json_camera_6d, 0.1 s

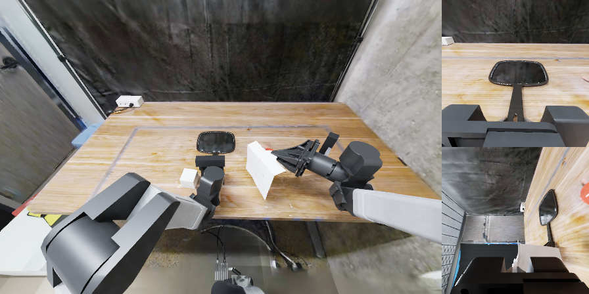R 163 24 466, -75 -44 49, 5 70 71, 7. L -30 98 639, 0 -52 85, 100 -2 -1, 28. Camera 539, -1 -69 -73
{"right": {"position": [0.163, 0.024, 0.466], "rotation": [0.656, -0.562, 0.504, 0.054, 0.701, 0.711], "gripper": 0.007}, "left": {"position": [-0.030, 0.098, 0.639], "rotation": [-0.016, -0.853, -0.521, 1.000, -0.015, -0.007], "gripper": 0.028}}

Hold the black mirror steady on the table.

{"right": {"position": [0.141, -0.028, 0.470], "rotation": [0.652, -0.529, 0.543, -0.015, 0.707, 0.707], "gripper": 0.000}, "left": {"position": [-0.030, 0.101, 0.637], "rotation": [0.006, -0.867, -0.499, 1.000, 0.014, -0.014], "gripper": 0.018}}
